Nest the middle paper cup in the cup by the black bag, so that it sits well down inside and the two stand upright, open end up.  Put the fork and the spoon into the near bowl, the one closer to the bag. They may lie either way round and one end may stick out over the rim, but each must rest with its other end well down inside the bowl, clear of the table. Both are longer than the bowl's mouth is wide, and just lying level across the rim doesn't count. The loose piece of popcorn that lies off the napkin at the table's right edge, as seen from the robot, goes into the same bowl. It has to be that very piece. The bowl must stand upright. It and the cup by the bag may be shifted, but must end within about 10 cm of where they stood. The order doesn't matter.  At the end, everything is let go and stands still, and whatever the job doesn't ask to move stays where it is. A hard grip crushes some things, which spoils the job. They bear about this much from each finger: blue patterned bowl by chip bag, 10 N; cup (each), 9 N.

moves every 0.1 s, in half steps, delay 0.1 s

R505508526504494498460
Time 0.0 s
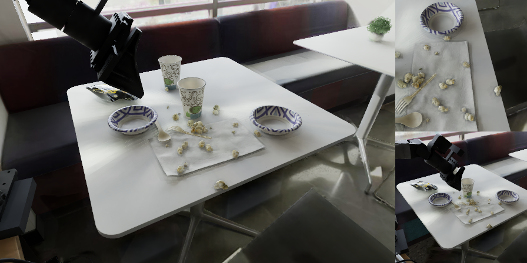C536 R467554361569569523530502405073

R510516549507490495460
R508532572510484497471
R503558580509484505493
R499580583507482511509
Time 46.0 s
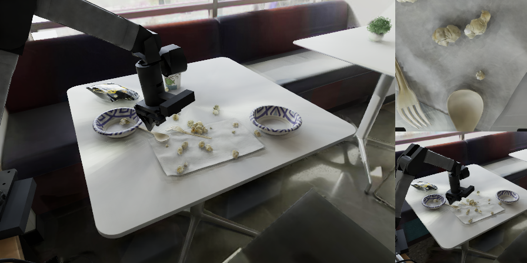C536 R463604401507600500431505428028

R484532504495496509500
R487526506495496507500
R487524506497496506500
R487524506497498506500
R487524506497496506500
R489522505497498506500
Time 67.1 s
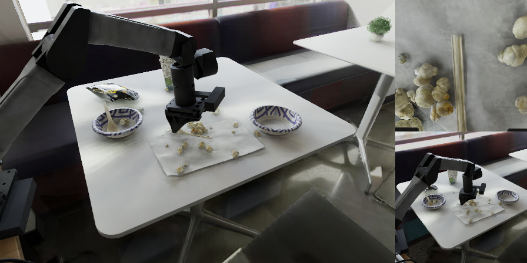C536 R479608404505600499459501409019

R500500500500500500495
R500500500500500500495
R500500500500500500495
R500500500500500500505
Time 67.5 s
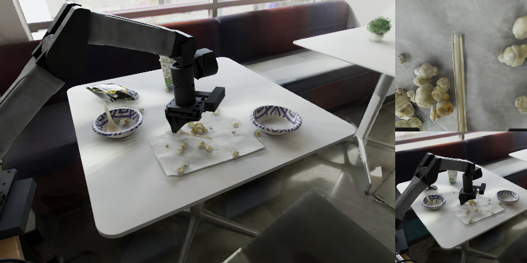C536 R479608404505600499459501409018

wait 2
R500472500502500498500
R498444500504500496500
R498410502507498491500
R500380504510494485500
R495378507512480481500
R487388512515466476500
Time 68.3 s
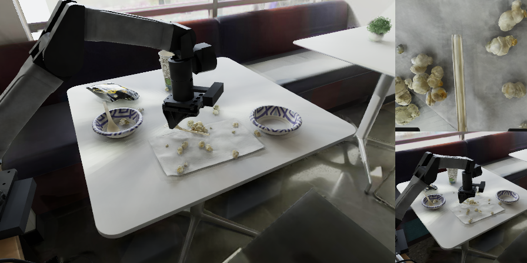C536 R478601403504600498460500408018

R473420507512454479500
R454454503506446485500
R440480501501442490500
R437490499501440492500
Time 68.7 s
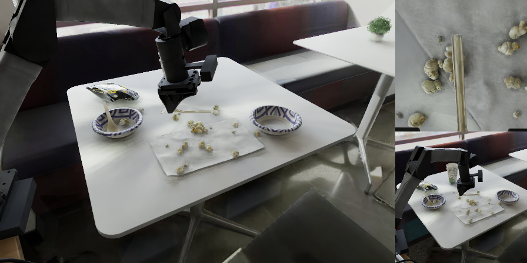C536 R476591403515599506478509403019

R439484499503440490500
R443478498505440489500
R444476500505440489500
R442478503505440489500
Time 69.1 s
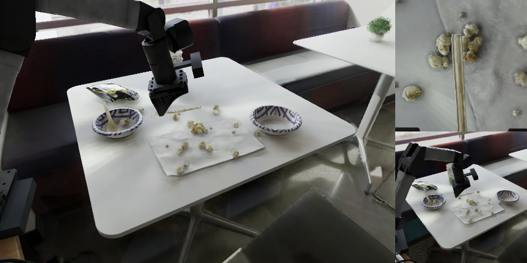C536 R469592402518598510506509401019

R440482503505438489500
R440484503507438489500
R440484503507438491500
R440484501505440491500
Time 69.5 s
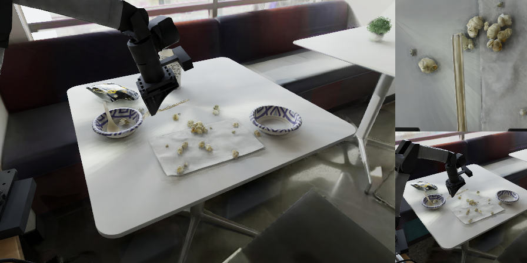C536 R463592402520597516534509406019

R440486503505440489500
R440486503507438489500
R442488503507438489500
R442488501507438489500
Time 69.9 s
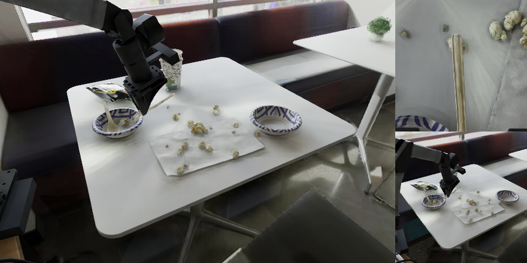C536 R456592402520595523558507419019

R442490501507438489500
R440490501505438491500
R442490501505438491500
R444492502507442491500
